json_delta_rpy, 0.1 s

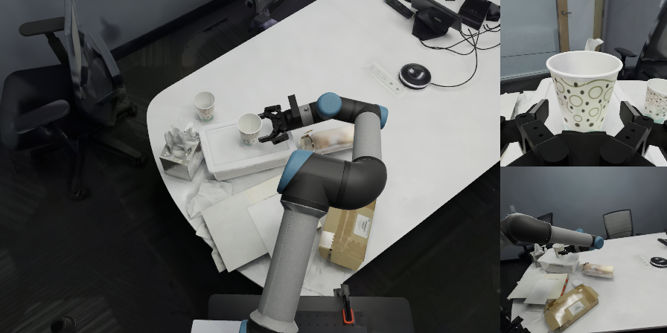R 765 131 178, -16 96 -25, 99 16 0, 85. Camera 31 171 1310, 46 -1 -89, -1 -100 0

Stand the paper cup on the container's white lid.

{"arm": {"position": {"x": 0.7, "y": -5.4, "z": 2.2}}}
